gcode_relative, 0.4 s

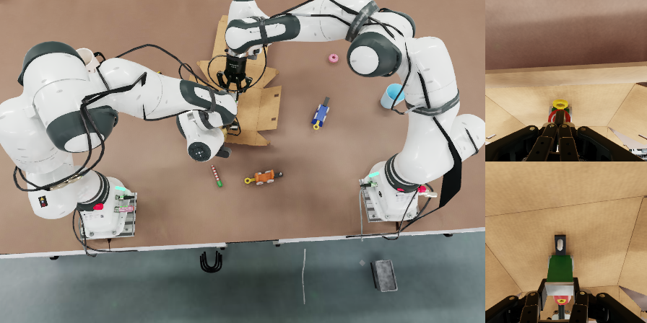R 366 37 62, -51 16 -85, -30 -95 0, 38. L 283 65 44, 66 -20 -73, 30 95 1, 1. Camera -255 16 1139, 31 0 -95, -6 -100 -1

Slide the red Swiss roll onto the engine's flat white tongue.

T1 G91 G1 X0.0 Y0.0 Z0.0 A0.0 B0.0 C0.0 S0.0
T2 G91 G1 X8.3 Y-3.1 Z0.0 A0.0 B0.0 C0.0 S0.0
